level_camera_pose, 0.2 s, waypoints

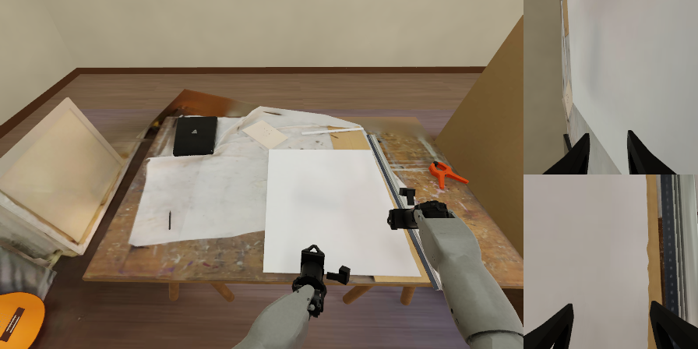R 481 776 547, 1 86 52, 100 0 -3, 60. L 159 755 417, 26 42 87, -1 90 -43, 29. Base. Camera 850, -1 70 71, 100 1 0
R620694387501586552600500497060 L540689354526542587499590457029 B500500500

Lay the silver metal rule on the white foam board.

R620694387502586552600500497061 L540689354526542587499590457030 B509495500
